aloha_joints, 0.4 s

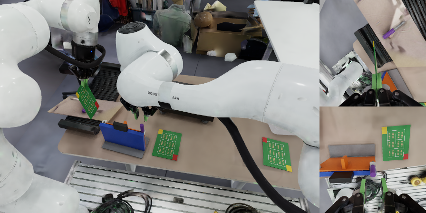R joints 55 21 8 -80 -3 102 71, 324 180 214, 0 0 -100, -10 -100 0, 32. L joints -7 -1 8 -107 9 85 -58, 453 458 217, -38 15 -91, 78 -47 -40, 3. Camera -113 37 798, 64 11 -76, 17 -99 0
[-0.116, -0.009, 0.132, -1.870, 0.159, 1.482, -1.016, 0.03, 0.963, 0.375, 0.140, -1.404, -0.057, 1.779, 1.231, 0.36]

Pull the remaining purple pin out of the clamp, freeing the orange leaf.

[-0.032, 0.023, 0.214, -1.832, -0.215, 1.365, -1.205, 0.00, 0.966, 0.371, 0.138, -1.408, -0.059, 1.780, 1.233, 0.37]
